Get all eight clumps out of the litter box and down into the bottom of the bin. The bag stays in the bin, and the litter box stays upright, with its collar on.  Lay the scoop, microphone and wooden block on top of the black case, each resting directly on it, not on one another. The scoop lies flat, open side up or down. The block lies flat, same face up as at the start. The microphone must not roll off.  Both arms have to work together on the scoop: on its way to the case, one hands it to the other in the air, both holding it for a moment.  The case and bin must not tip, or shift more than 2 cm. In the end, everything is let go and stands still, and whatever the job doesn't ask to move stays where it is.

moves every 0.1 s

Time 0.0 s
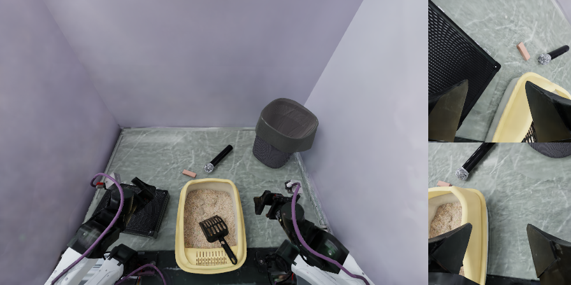C551 R556665317487544589597526501088 L436669322491558581575450543088

R498500498498499499500 L503501504498499500500
R495499495497498498500 L506502508496498499500
R489498488493495496500 L514502520492495498482
R483495483489493495500 L521498530490493496482
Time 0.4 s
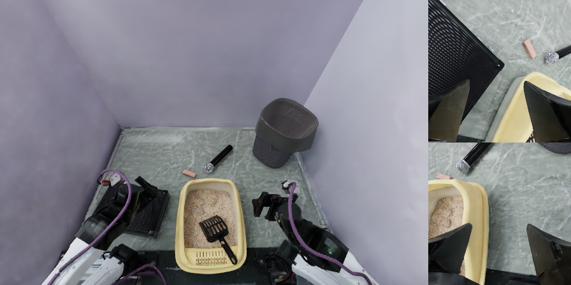C551 R553665315483548586597524506088 L438674325490565575575456549077

R483494480487493494500 L527491538489491495471
R485496478485494492500 L527489541490489494483
R490499480487496492500 L523489535492489494488
R491499478486496492500 L522494531491488494500
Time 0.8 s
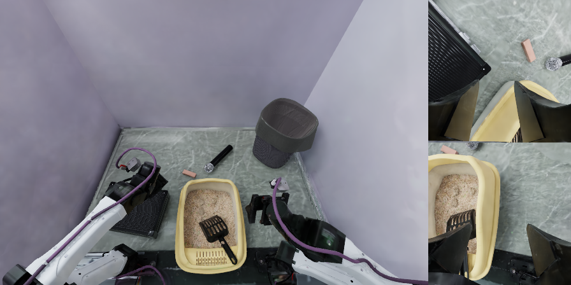C551 R546663308477561576597519514088 L446676337485577562569463562054

R491499478486496492500 L522499530490488494500
R491498479487496493500 L522503527489489494500
R488499477486494493500 L522511526488490494500
R487500475485493492500 L522513524487490494500
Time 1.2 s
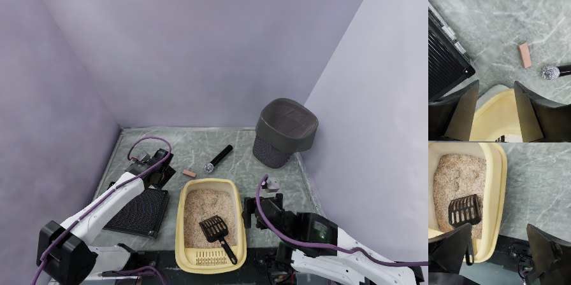C551 R541662303478572566597513518088 L452681346482585549561471573054

R487498476486493493500 L521512523488490494500
R486498475485492493489 L522515525487490494500
R487499474484492492489 L521516524486489494500
R488498474485492493492 L520514523487490495500
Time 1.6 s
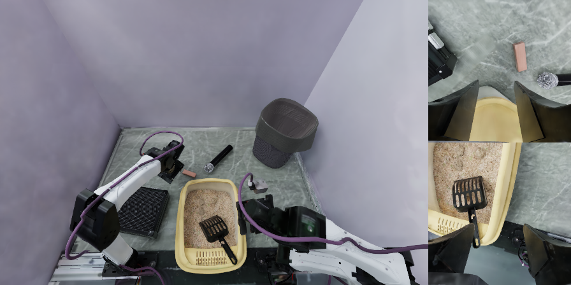C551 R535661297478582553596509526077 L460689355483592535554479582054

R487501473484492493479 L519516523486489495500
R487505472484491492479 L517517522484489495500
R488506473485492493485 L515515521485489495500
R485510470483490492486 L515517520484489495500
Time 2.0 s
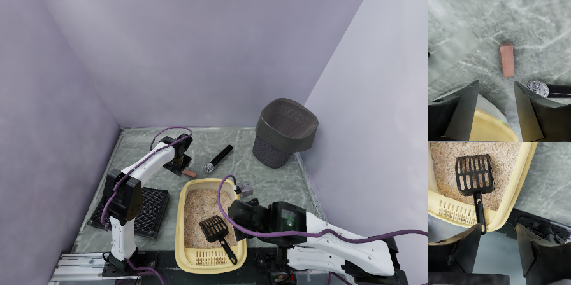C551 R529664290481591538594505533055 L467697365485597521546488588054

R482516467481489491487 L515518517483489496500
R487514474485491493491 L510509509486491497500
R488517475486491493500 L505505503489493498500
R490516477487492494500 L499499494491494499500
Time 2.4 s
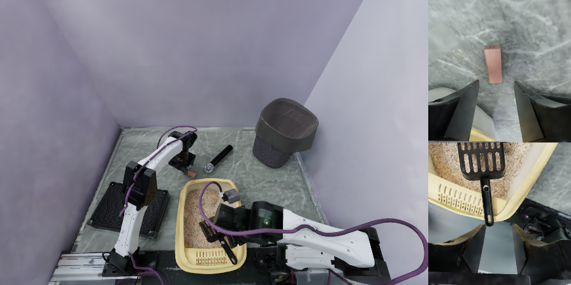C551 R524669283486596523592504540044 L472703370487599508540497592054

R489518477487491494500 L498493497493495499500
R490521481489492493500 L498493500496496500500
R492519485491493494500 L496495498496497501500
R496517488493494495500 L495496495496498501500
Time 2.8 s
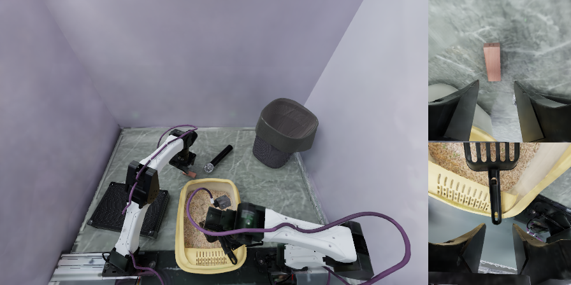C551 R520674279491599512590503544044 L472703370488599505538500593054

R499515490495494495500 L495494496497498501500
R501514491496495495500 L496494498
R502510492497495496500 L496493498
R503511494497496496500 L496494499
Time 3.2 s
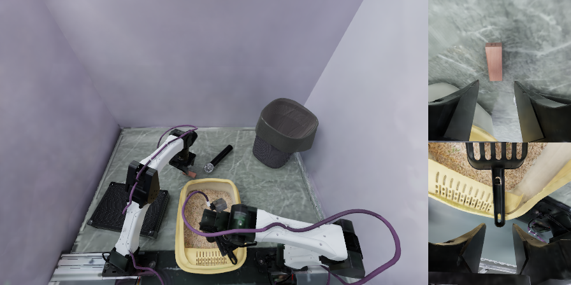C551 R519677277493599509589502546044 L472703370488599504538501593054

R504511495498496495500 L496494498
R505513495498497495500 L496494499
R505512495498497495500 L496494499
R505509496498497496500 L496494499
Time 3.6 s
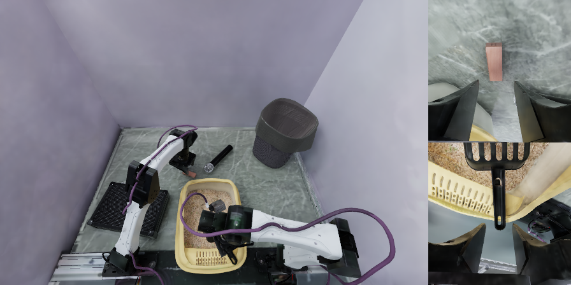C551 R518680277495600507589501546044 L472703370487599504538501593054

R505505496499497496500 L496494499
R505504496499497497500 L496494499
R506504496499497497500 L496494499
R506503496499497497500 L496494499
R506503497499497497500 L496494498
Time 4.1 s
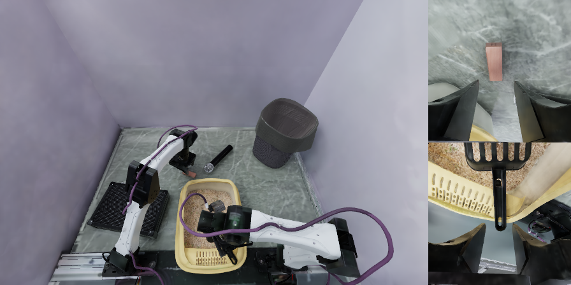C551 R518680277495600507589501546044 L472703370487599504538501593054

R506503496499497497500 L496494498
R506503496499497497500 L496495499
R506503496499497497500 L496496499
R506503496499497497500 L497496500
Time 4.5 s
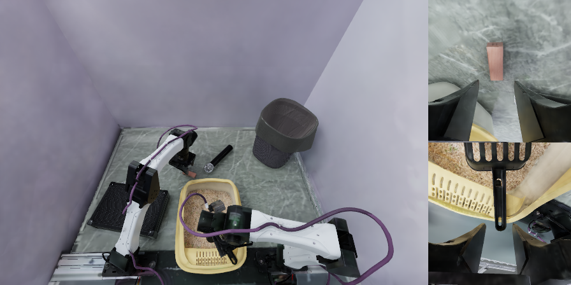C551 R518680277495600507589501546044 L472703370487599504537501593054

R506503497499497497500 L497496500
R506503497499498497500 L497496500
R506503498499498497500 L497496499
R505502498 L497496499
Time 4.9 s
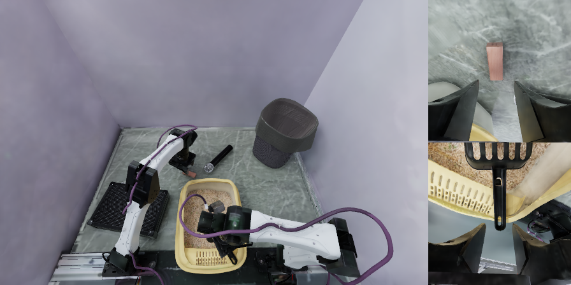C551 R518680276495600507588501548044 L472703370487599504537501593054

R505502498 L497496499
R504502498 L497496499
R504502498 L497496499
R504502498 L497496499
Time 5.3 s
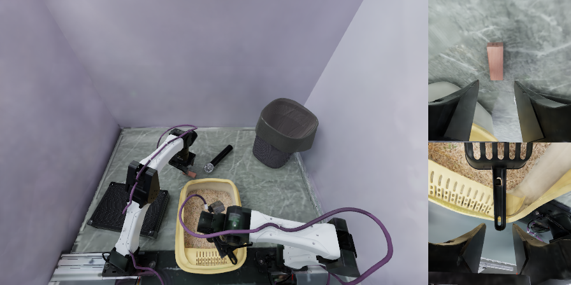C551 R518680276496600507588501548044 L472702370487599503537502593054

R504502499 L497497499
R504502499 L498498500
R504502499
R504502499
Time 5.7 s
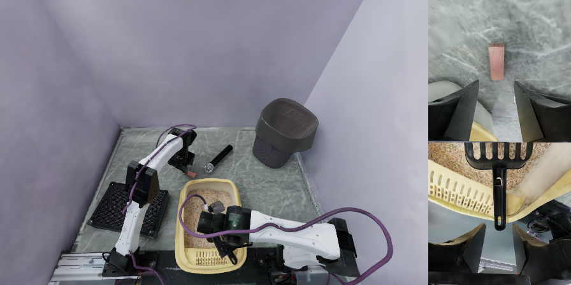C551 R518680276496600507588501548044 L471702370487599503536502593054

R504502499
R504502499
R503501499
R502500499
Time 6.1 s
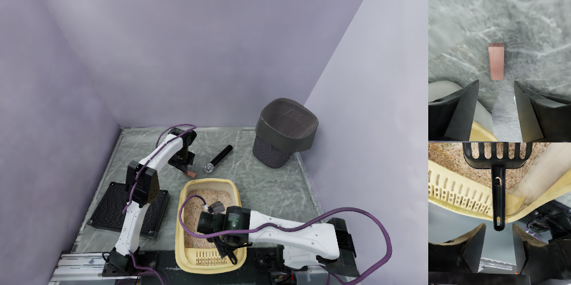C551 R519681276497600506587500548044 L471702370487599503536502593054

R502500499
R502500499
R502503499 L500503500
R502506499 L501507499
R501514499 L501516499
R499517499 L501524498
R496516499 L501525497
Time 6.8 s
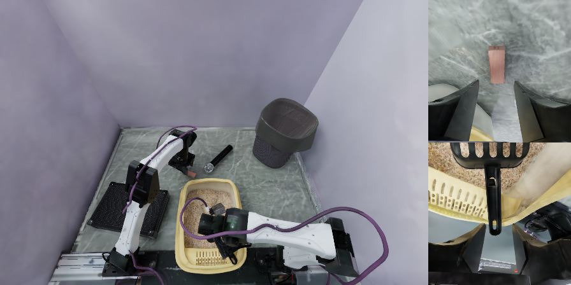C551 R521685276500600505587497549044 L471705369487599502536503593054

R494514500 L502523498
R493512500501501503500 L503519501
R493511500501501503500 L503518500
R494510500 L503517499
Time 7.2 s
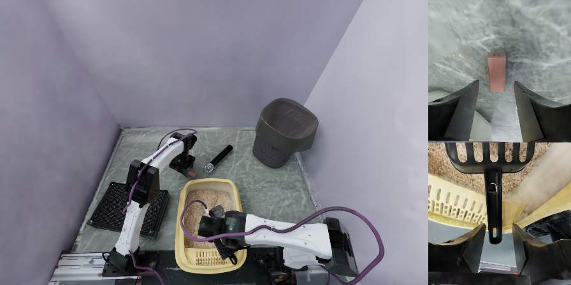C551 R521689275499600506587498549044 L471710369487599503536502593054

R494508500 L502517498
R495506501 L502515497
R495506501 L502516496
R495507501 L502516496
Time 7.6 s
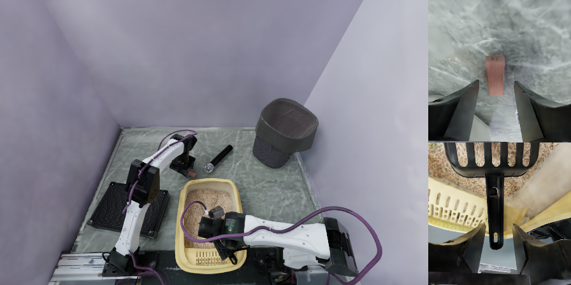C551 R520691275499600506587498549044 L471712370487599503535501594054

R496507500 L502516496
R496504500 L502514495
R496501500 L502512495
R496500500 L501509495
